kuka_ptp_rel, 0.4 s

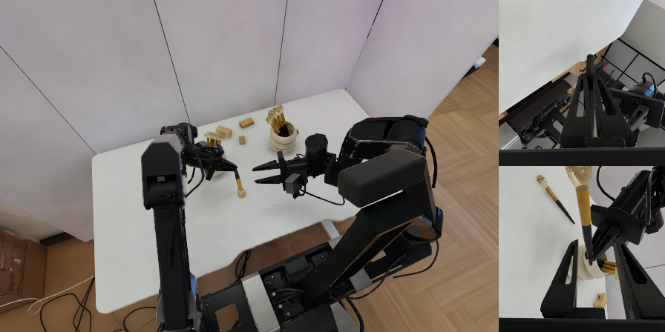R joints 40 126 -32 -80 33 -65, 292 29 192, 28 94 -18, 54 0 84, 36. L joints -16 144 -108 52 -56 -28, 379 81 139, -21 -80 -57, 28 -61 74, 8. Camera -44 193 802, 51 -21 -83, -37 -93 0

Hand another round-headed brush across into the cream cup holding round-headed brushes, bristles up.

R: PTP_REL {A1 1.19, A2 -0.04, A3 -0.96, A4 1.16, A5 0.81, A6 -2.89}
L: PTP_REL {A1 -0.89, A2 -0.73, A3 2.69, A4 -4.21, A5 -2.61, A6 -4.21}
L: GRIP(0.0)
